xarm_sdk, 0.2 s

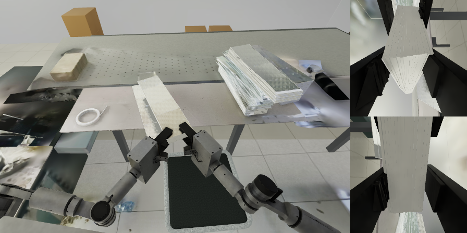R 514 36 70, 76 65 -2, 1 1 100, 39. L 484 92 70, 90 -43 -1, -1 1 -100, 38. Base. Head 8 46. Camera 126 8 549, 69 11 -72, 14 -99 -2
right.set_servo_cartesian([514.1, 36.1, 70.5, 91.0, 0.1, 130.5])
right.set_gripper_position(466)
left.set_servo_cartesian([484.3, 92.0, 70.0, -90.8, 0.3, -115.7])
left.set_gripper_position(446)
base.move(0.0, 0.0, 0.0)
head.move(7.9, 45.9)

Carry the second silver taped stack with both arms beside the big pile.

right.set_servo_cartesian([519.5, 25.3, 70.1, 91.0, 0.0, 129.7])
right.set_gripper_position(0)
left.set_servo_cartesian([490.5, 81.6, 69.7, -90.9, 0.3, -116.5])
left.set_gripper_position(0)
head.move(7.9, 45.7)
